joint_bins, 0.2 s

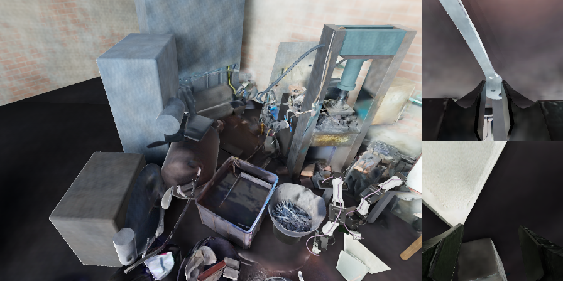R joints 120 182 78 28 -7 -65, -155 65 64, -23 16 -96, -7 98 18, 71. L joints 164 192 96 -10 0 6, -210 289 38, 25 -6 -97, 38 93 4, 20. Camera -1257 1092 1836, 78 5 -62, 6 -100 0

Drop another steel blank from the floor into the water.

127 133 133 126 126 133 210 128 106 108 125 127 128 0
